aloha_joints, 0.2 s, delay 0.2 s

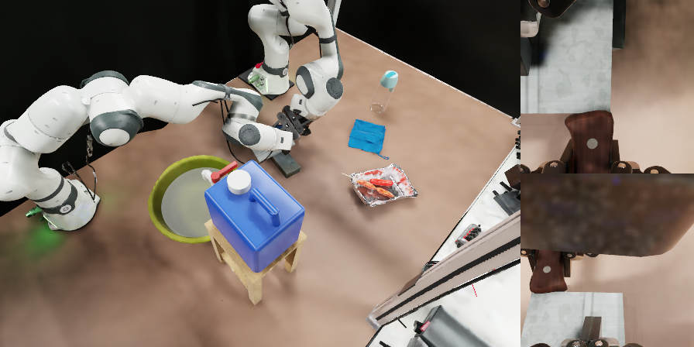R joints 61 57 6 -76 59 158 -63, 323 262 56, -12 66 -74, 94 -16 -30, 1. L joints -54 10 27 -146 -19 129 88, 285 349 49, -45 1 -89, -88 14 44, 28. Camera 842 -366 1004, -41 39 -82, 68 73 0
[-0.939, 0.175, 0.465, -2.548, -0.338, 2.245, 1.539, 0.32, 1.064, 0.986, 0.107, -1.330, 1.032, 2.750, -1.107, 0.01]

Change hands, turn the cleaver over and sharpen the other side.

[-0.968, 0.038, 0.470, -2.702, -0.276, 2.303, 1.463, 0.00, 1.097, 0.931, 0.141, -1.429, 1.073, 2.820, -1.121, 0.00]
